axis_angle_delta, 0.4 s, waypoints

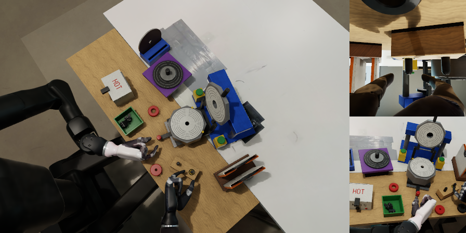R 442 -185 72, 85 19 -50, -22 98 0, 37, tips -19 79 182, -20 133 191, -27 87 128, -44 92 126, -64 97 121. L 398 -12 37, 95 16 -26, 16 -99 1, 30, tips -2 101 164, -4 155 169, 13 111 115, 30 104 112, 46 110 111. Camera 399 -187 917, 13 24 -96, 85 -52 -1

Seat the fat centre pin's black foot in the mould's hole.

right position: 2.3 0.7 -1.6; rotation: -0.04 0.79 0.61 0.4; gripper: 3.4
left position: 0.0 0.2 -0.1; rotation: 0.85 0.15 0.50 0.2; gripper: 3.6; thumb: 0.0 0.0 0.0; index: 0.0 -0.1 0.0
